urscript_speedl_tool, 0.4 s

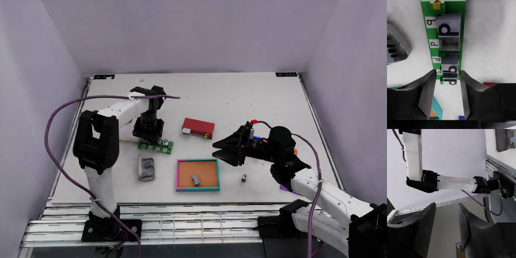R 59 637 360, -94 9 32, 0 96 -27, 36. L -169 822 512, -18 98 1, 19 2 98, 40. Camera 881, -2 83 56, 100 2 0

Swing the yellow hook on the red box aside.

speedl(in_tool([0.000, 0.000, 0.000, 0.00, 0.00, 0.00]), a=5) # right
rq_move(146) # right
speedl(in_tool([-0.102, 0.068, -0.095, -0.47, 0.11, 0.95]), a=5) # left
rq_move(133) # left
